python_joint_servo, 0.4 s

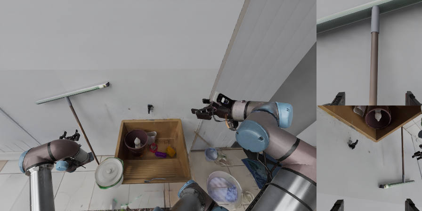R joints 40 -127 103 -63 -31 -94, 404 -222 704, 64 58 -50, -67 74 0, 87. L joints 116 -10 84 -258 -108 -182, 667 692 148, 99 15 4, 15 -99 3, 87. Camera -41 -12 1166, 70 -4 -71, -4 -100 2
right.servo_j([0.702, -2.209, 1.799, -1.094, -0.534, -1.633])
right.gripper.move(0.087)
left.servo_j([2.028, -0.168, 1.473, -4.497, -1.881, -3.177])
left.gripper.move(0.087)

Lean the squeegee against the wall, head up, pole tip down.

finish()
